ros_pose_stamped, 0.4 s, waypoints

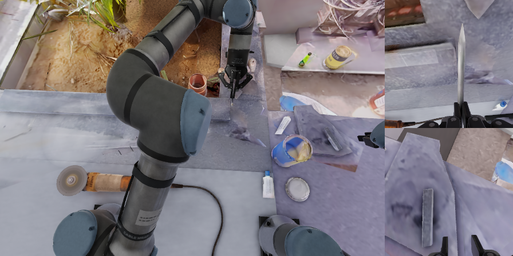R 362 -604 112, 31 14 -94, 42 -91 0, 30. L 507 -125 119, -68 1 -73, -7 -100 5, 6. Camera 101 -3 780, 36 4 -93, 7 -100 -2
right_pose: {position: {x: 0.3620, y: -0.6036, z: 0.1121}, orientation: {x: -0.961, y: -0.214, z: -0.171, w: 0.037}}
right_gripper: {position: 0.0301}
left_pose: {position: {x: 0.5066, y: -0.1245, z: 0.1192}, orientation: {x: 0.930, y: -0.041, z: -0.365, w: 0.011}}
left_gripper: {position: 0.0064}

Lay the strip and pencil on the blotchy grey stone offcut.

right_pose: {position: {x: 0.3621, y: -0.6037, z: 0.1121}, orientation: {x: -0.961, y: -0.214, z: -0.171, w: 0.037}}
right_gripper: {position: 0.0296}
left_pose: {position: {x: 0.5068, y: -0.1548, z: 0.1107}, orientation: {x: 0.939, y: -0.027, z: -0.342, w: -0.002}}
left_gripper: {position: 0.0000}
